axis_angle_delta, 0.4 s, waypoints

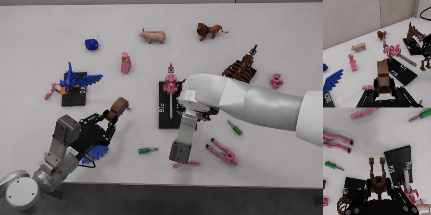R 455 -91 117, 18 -5 -98, 29 96 0, 28. L 441 125 161, 78 -58 -26, -60 -80 0, 21. Camera 156 -5 848, 41 0 -91, -3 -100 -1

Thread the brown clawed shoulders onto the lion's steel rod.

right position: 3.0 -4.7 -0.1; rotation: -0.04 -0.07 -1.00 11.3; gripper: 0.0
left position: 0.0 0.0 0.0; rotation: -0.21 0.83 -0.52 0.1; gripper: 0.0
